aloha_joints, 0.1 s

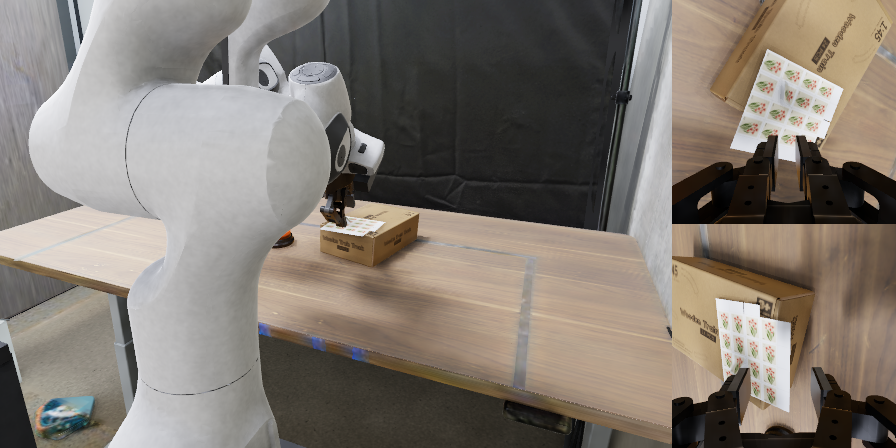R joints 2 11 5 -155 1 201 51, 529 -179 137, 57 8 -82, -82 1 -57, 42. L joints -15 26 -16 -115 -33 160 -66, 590 -112 160, 20 -45 -87, 34 -80 49, 14. Camera -298 -520 427, 86 38 -34, 40 -92 0
[-0.267, 0.446, -0.272, -1.999, -0.582, 2.789, -1.160, 0.16, 0.035, 0.196, 0.093, -2.703, 0.016, 3.513, 0.883, 0.50]

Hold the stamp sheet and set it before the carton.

[-0.288, 0.483, -0.260, -1.967, -0.587, 2.811, -1.201, 0.16, 0.057, 0.240, 0.087, -2.684, 0.045, 3.552, 0.876, 0.49]
